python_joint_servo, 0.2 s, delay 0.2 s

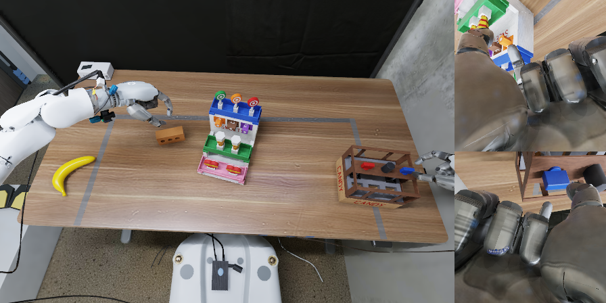R joints -78 -44 45 -87 -9 17 42, 452 -569 186, 27 42 -87, -84 55 0, 27, tips -62 -146 229, -60 -183 230, -28 -145 132, -7 -147 129, 13 -153 122. L joints -3 68 67 -84 -5 -29 -25, 591 189 234, -11 -32 -94, 95 -33 1, 25, tips -66 150 217, -66 183 218, -33 152 123, -12 153 120, 8 159 113. Camera 157 1 848, 46 0 -89, 1 -100 0
right.servo_j([-1.366, -0.772, 0.779, -1.513, -0.161, 0.301, 0.737])
right.gripper.move(0.027)
right.move_thumb(-0.062, -0.146, 0.229)
right.move_index(-0.060, -0.183, 0.230)
right.move_middle(-0.028, -0.145, 0.132)
right.move_ring(-0.007, -0.147, 0.129)
right.move_little(0.013, -0.153, 0.122)
left.servo_j([-0.059, 1.186, 1.168, -1.463, -0.094, -0.501, -0.430])
left.gripper.move(0.025)
left.move_thumb(-0.066, 0.150, 0.217)
left.move_index(-0.066, 0.183, 0.218)
left.move_middle(-0.033, 0.152, 0.123)
left.move_ring(-0.012, 0.153, 0.120)
left.move_little(0.008, 0.159, 0.113)

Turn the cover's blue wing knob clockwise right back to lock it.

right.servo_j([-1.366, -0.760, 0.771, -1.531, -0.175, 0.280, 0.719])
right.gripper.move(0.026)
right.move_thumb(-0.062, -0.145, 0.229)
left.gripper.move(0.027)
left.move_thumb(-0.066, 0.151, 0.217)
